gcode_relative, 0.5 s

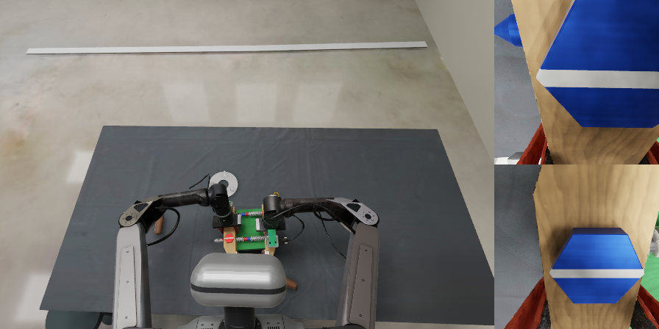R 383 -97 123, -1 0 -100, -4 100 0, 46. L 372 58 113, -25 -12 -96, 4 -99 12, 46. Camera 52 -24 1212, 50 1 -87, -1 -100 -2

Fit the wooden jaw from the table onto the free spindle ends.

T1 G91 G1 X-0.1 Y6.4 Z-1.4 A0.0 B0.0 C0.0 S0.0
T2 G91 G1 X-0.1 Y0.2 Z-1.0 A1.7 B0.1 C0.2 S1.8
